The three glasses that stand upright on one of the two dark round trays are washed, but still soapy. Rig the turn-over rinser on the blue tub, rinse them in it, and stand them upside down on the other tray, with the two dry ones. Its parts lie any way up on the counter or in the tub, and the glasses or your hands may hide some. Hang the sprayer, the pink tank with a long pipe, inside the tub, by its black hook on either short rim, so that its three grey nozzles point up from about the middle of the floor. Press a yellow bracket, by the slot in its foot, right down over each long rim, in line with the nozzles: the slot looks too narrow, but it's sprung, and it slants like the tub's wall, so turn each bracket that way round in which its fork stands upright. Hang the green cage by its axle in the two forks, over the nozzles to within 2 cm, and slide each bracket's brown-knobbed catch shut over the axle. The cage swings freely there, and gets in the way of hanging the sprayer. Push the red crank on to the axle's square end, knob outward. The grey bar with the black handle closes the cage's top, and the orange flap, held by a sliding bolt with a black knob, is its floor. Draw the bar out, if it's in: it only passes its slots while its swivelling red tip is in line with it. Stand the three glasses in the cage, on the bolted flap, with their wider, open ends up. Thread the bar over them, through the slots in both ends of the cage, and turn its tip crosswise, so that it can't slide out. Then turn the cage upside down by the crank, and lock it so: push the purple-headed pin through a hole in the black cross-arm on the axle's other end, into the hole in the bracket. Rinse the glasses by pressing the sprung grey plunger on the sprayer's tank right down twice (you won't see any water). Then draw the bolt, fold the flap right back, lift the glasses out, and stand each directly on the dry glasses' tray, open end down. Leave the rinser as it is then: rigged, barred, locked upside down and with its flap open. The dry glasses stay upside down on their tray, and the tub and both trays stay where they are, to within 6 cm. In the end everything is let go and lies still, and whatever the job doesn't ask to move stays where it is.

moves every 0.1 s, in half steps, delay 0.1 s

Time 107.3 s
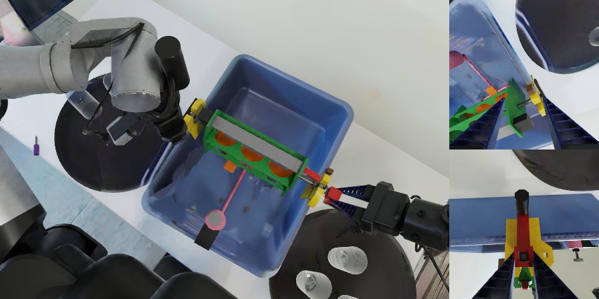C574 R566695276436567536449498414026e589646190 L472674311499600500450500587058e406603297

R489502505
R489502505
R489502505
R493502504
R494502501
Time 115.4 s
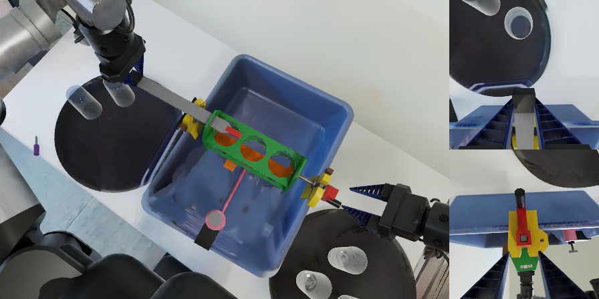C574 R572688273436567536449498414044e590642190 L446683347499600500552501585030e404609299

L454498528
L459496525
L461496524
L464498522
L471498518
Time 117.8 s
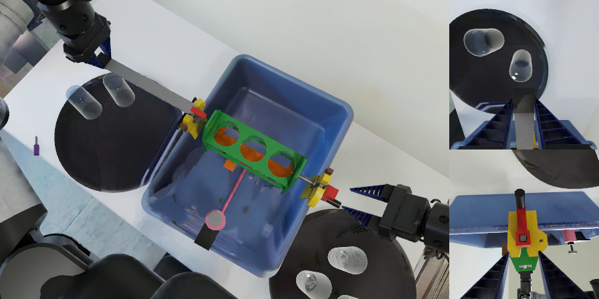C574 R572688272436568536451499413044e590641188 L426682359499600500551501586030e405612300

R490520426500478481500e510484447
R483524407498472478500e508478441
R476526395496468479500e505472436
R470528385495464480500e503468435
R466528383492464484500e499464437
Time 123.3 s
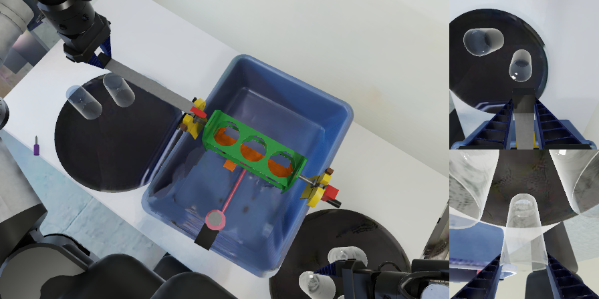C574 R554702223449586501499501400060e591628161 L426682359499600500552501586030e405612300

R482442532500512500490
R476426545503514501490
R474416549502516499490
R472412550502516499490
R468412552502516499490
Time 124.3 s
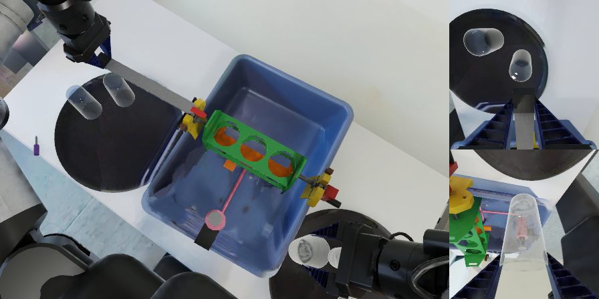C574 R540662247452586516467498406060e591618174 L426682359499600500552501586030e405612300

R470412551504516500490
R476428541503512501490
R480444533502510499490
R490470518
R499488505
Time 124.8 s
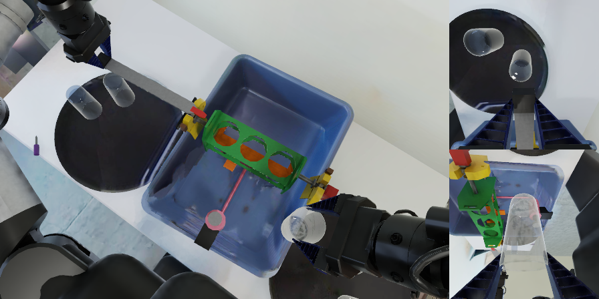C574 R535647257454586522457500410060e590614184 L426682359499600500552501586030e405612300

hold
hold
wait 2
R492498510499500503490e500500507
R476498538500504507490e495500531
R454502575498510513490e487498559
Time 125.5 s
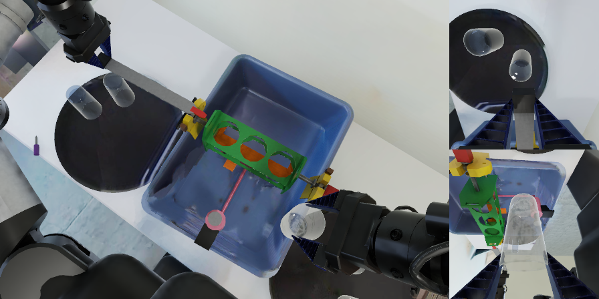C574 R534646259453586522456499410060e589613188 L426682359499600500552501586030e405612300

R440508605495516515490e476494583
R425520623493518511490e463486600
R419532632494520506490e446478608
R418544630495524499490e433474604
R428550624496524490490e420470596
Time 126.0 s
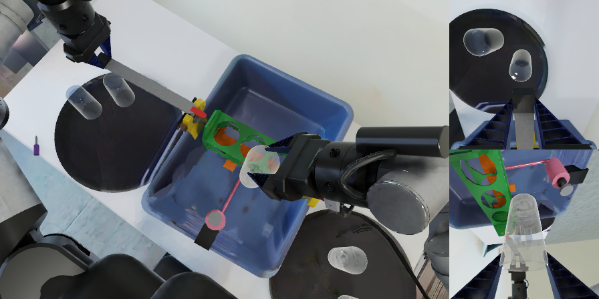C574 R515652289450582526442491419060e580610210 L426682359499600500552501586030e405612300

R440550609501520486490e416468582
R459542593505518485490e423472561
R474532572506514487490e439480542
R488518542504510491490e461488524
R499504517502504496490e485496509
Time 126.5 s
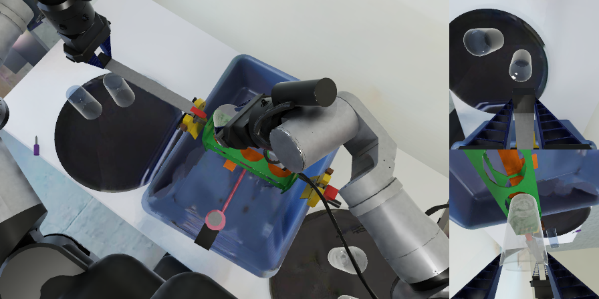C574 R502663314464587535429499429060e562604227 L426682359499600500552501586030e405612300

R501498506
hold
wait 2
R495510503506500499490
R491520505512500500490
R493534497505500501490
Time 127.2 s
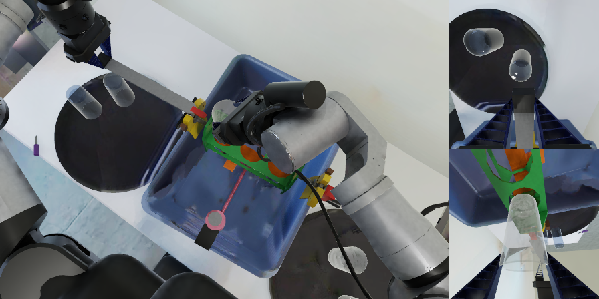C574 R501664315465585539429503430060e561604228 L426682359499600500552501586030e405612300

R501542497
R502554499e511536507
R499558498e510540508
R495550496
R497538499
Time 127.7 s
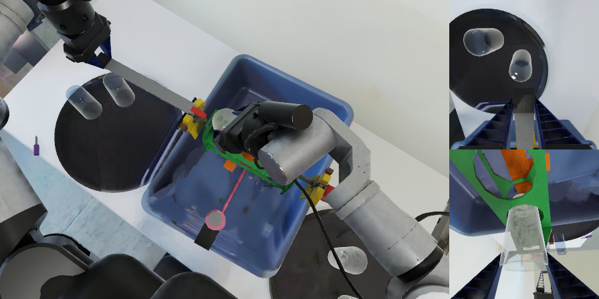C574 R501677316465584540429504430060e563610229 L426682359499600500552501586030e405612300

R499534498
R498528497
R499522498
R499518498
R499514498
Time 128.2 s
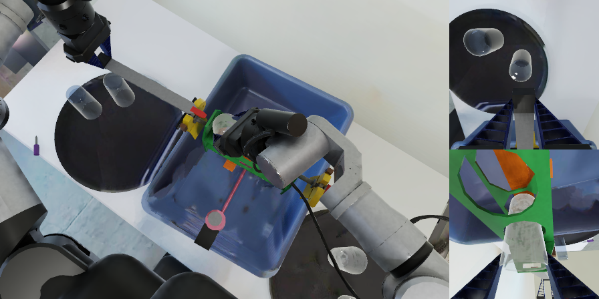C574 R501683315465585540429503430060e564613230 L426682359499600500552501586030e405612300

R499512498
R497512499
R497512499
R500510500
R500508500
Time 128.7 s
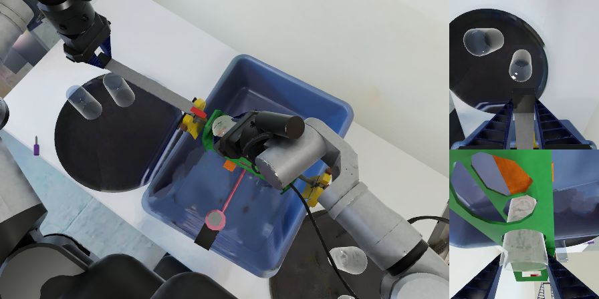C574 R501686315465585540429503430060e564615230 L426682359499600500552501586030e405612300

R500504500
hold
hold
hold
R500500500500500500518
R500500500500500500518
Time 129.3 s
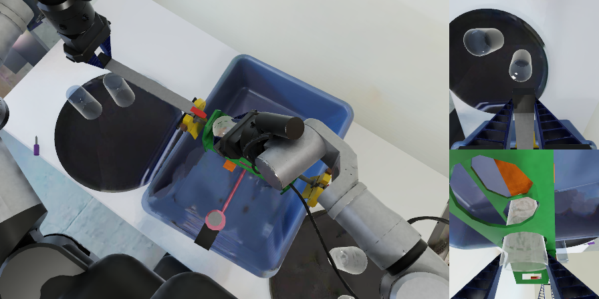C574 R501687315465585540429503430061e564615230 L426682359499600500552501586030e405612300

R500500500500500500515
hold
hold
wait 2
R510480489
R518458480
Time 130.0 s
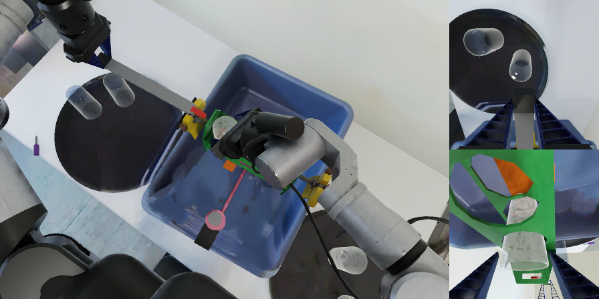C574 R501686315465585540429503430077e564614229 L426682359499600500552501586030e405612300

R526434470
R528422462
R533412459502498499506
R534410456502498499506
R535412458500500500507
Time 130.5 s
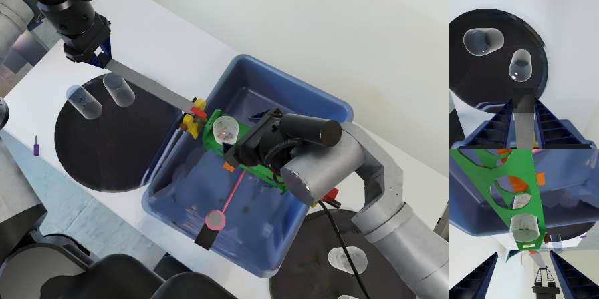C574 R510665305465585540429504430082e571605219 L426682359499600500552501586030e405612300

R533412459
R529428466
R521442473e515496475
R511472484e510506489
R502492496
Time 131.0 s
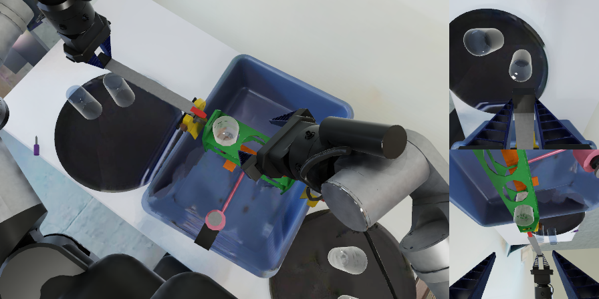C574 R517648298465584540429504430086e576600210 L426682359499600500552501586030e405612300

hold
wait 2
R516508495e507506493
R553526487e526518473
R598552468498502497500e543534448
R634580444495504496500e554546423
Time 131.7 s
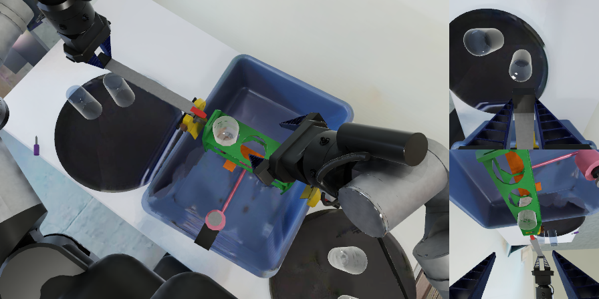C574 R525652295466585540429504430086e579603205 L426682359499600500552501586030e405612300

R654604415491504494500e553552399
R660620386486506492500e543548382
R648624356483504492500e528538373
R630618336481502488500e512524373
R603602331479500489500e497508384
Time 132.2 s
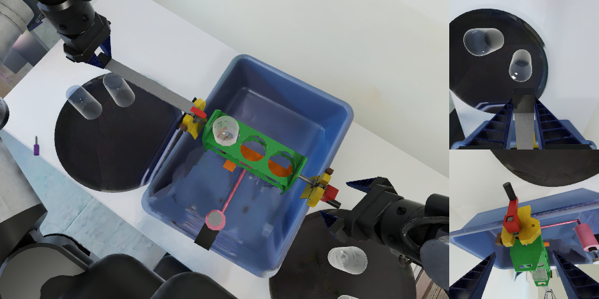C574 R565681267474591532427504431086e590613178 L426682359499600500552501586030e405612300

R574580345480498491500e487498405
R548556375482498494500e486492431
R523532423489498497500e489492462
R507512473e496496486
R498502497
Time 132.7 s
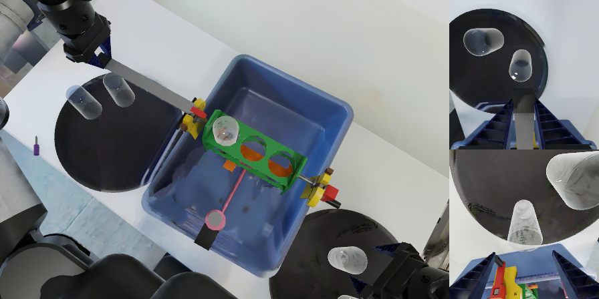C574 R580697236480596519429499430086e588613158 L426682359499600500552501586030e405612300

hold
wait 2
R495516503
R491532505
R489536502
R490530504501498502500
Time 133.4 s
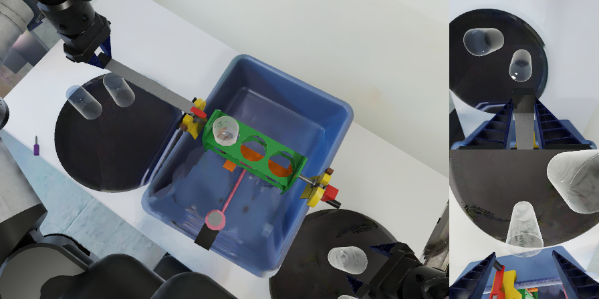C574 R579701237480596519429499430086e589614159 L426682359499600500552501586030e405612300

R493524504
R498516501
R500514500
R499514503
R498514501
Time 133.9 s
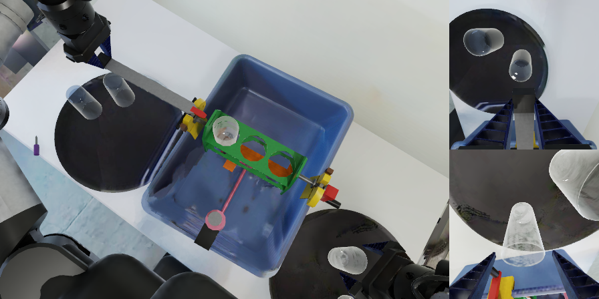C574 R578705237479596520429499429086e589616160 L426682359499600500552501586030e405612300

R499512503
R499510503
R499510503
R500512500
R500508500
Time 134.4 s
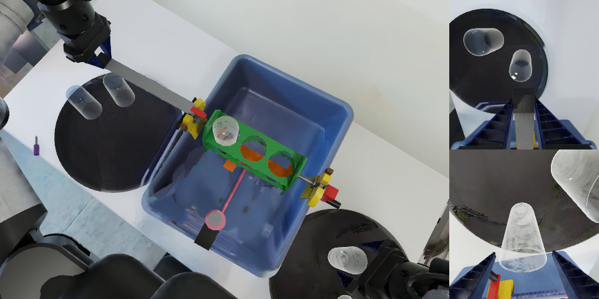C574 R577708238479596520429499429086e590617161 L426682359499600500552501586030e405612300

R500502500500500500460
R501502502500500500460
R503502501500500500460
R503500501500500500460
R500500500500500500460
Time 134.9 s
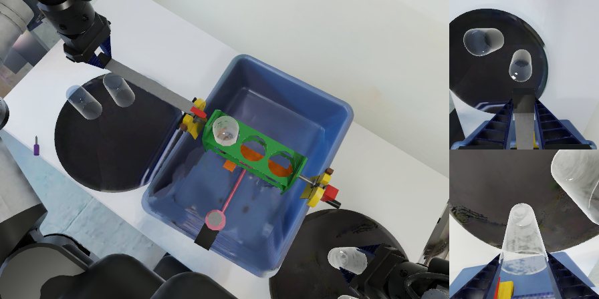C574 R577708238479596519429499429062e590618161 L426682359499600500552501586030e405612300

R500502500499500498460
hold
hold
hold
hold
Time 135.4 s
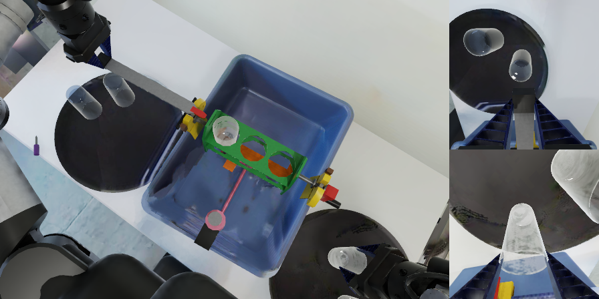C574 R577708238479596519429499429062e590617161 L426682359499600500552501586030e405612300

R502478499
R502456499
R502430503
R500416504
R501424506
R503436505
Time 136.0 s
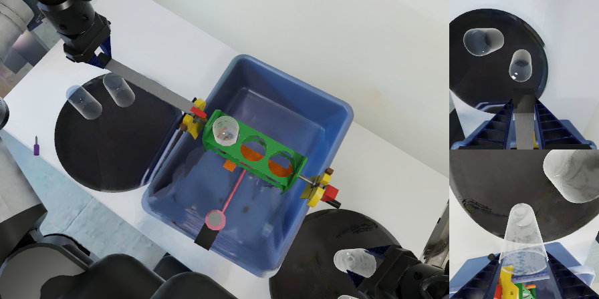C574 R577695238479596518430498429062e588613159 L426682359499600500552501586030e405612300

R503464501
R502486503
hold
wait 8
R499492510e501500506
R498470534501504502490e506502525
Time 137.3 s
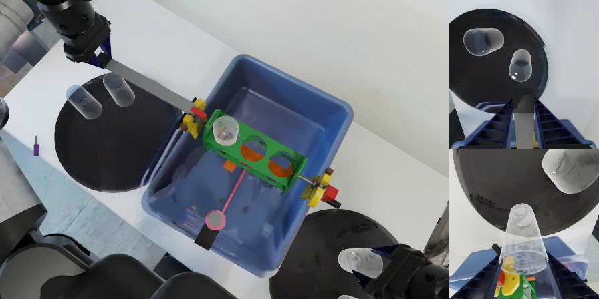C574 R577688238480596519429499429062e588611161 L426682359499600500552501586030e405612300

R490442565502506503490e511502549
R480412590504506502490e510496571
R465386601504508500490e505484588
R451366600504508500490e494472597
R435356589504506500490e482460600
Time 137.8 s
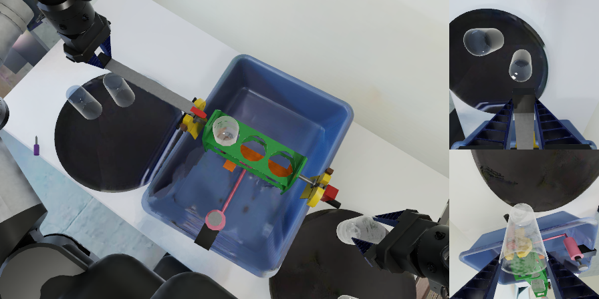C574 R571667257479596521424498435062e589609175 L426682359499600500552501586030e405612300

R424358572502506499490e470450596
R419370552498506497490e460446588
R424390532498504497490e457448571
R439416519500502496490e461458547
R463450509e474474527
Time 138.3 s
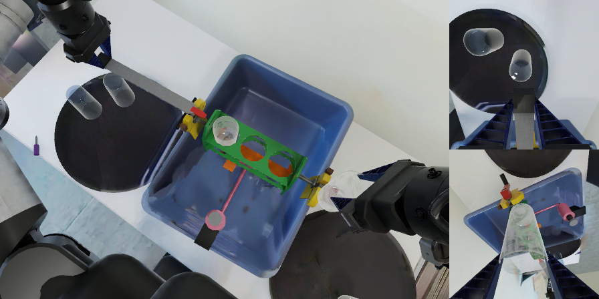C574 R550633271483596521421499439062e581597197 L426682359499600500552501586030e405612300

R486482504e490492511
hold
hold
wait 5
R490512518500504500490e495502515
R462544565498510501490e480510552
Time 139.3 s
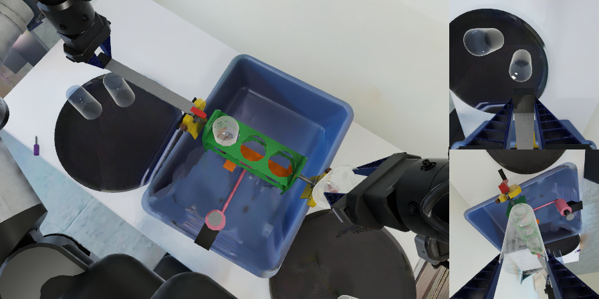C574 R548631272483596521420500440062e577595202 L426682359499600500552501586030e405612300

R425588611496512500490e459520593
R399620630497514499490e440532614
R388630620499512498490e432540607
R395616590499508498490e434538587
R431576552e454526551
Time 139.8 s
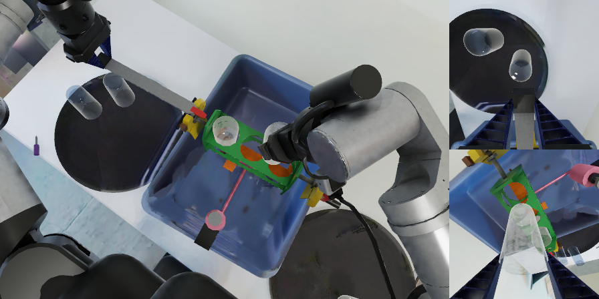C574 R525657300486597522414499449062e566601222 L426682359499600500552501586030e405612300

R476530519e483510518
R501504506
R503500501
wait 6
R498516501507500503490
R497534502510500508490
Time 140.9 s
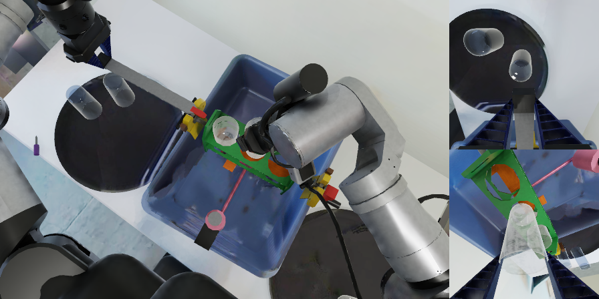C574 R519664305486596523413500450062e561605228 L426682359499600500552501586030e405612300

R498558497503500505490
R500566496
R498544497
R498536497
R496536500
